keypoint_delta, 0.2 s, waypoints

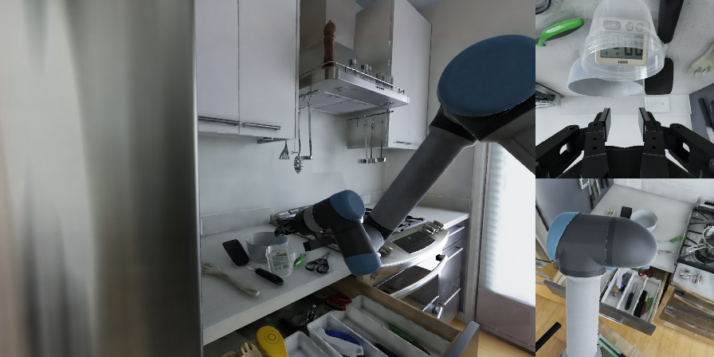R 53 233 717, -51 47 72, -82 0 -57, 33. Camera 379, 0 7 100, 100 0 0

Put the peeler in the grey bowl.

R501498500498503496505504501
